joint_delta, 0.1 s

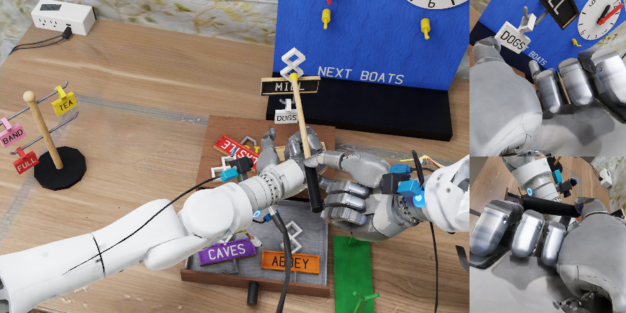R joints 4 -69 -69 -123 149 -27 -49, 506 -30 253, 26 96 -8, 6 7 100, 12, tips -39 -149 230, -39 -171 232, -15 -140 134, 6 -140 130, 26 -146 123. L joints 21 34 65 -91 150 -5 -7, 670 12 131, 97 25 0, 25 -97 0, 51, tips -46 141 226, -46 204 228, -16 156 126, 5 157 121, 24 162 112. Camera 36 -18 883, 59 12 -80, 20 -98 0

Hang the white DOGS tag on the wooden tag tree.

R500500500500500500500488t500501500i500500500r500500500 L490492497528497512514502t500500500i500499500
